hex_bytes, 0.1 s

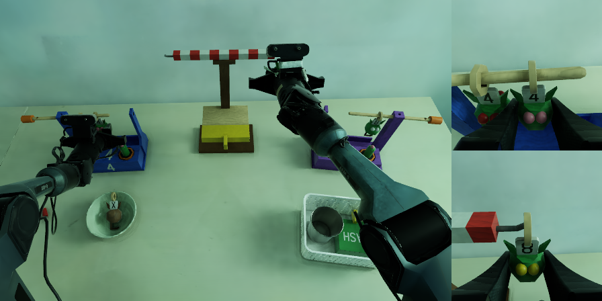R 126 488 557, 1 42 91, 100 -1 -1, 36. L -364 654 524, -7 41 91, 100 6 5, 36. Camera 766, -1 83 56, 100 2 0

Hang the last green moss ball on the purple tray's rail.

7FF80C8087FE7F57FBB4A800800800800800800824
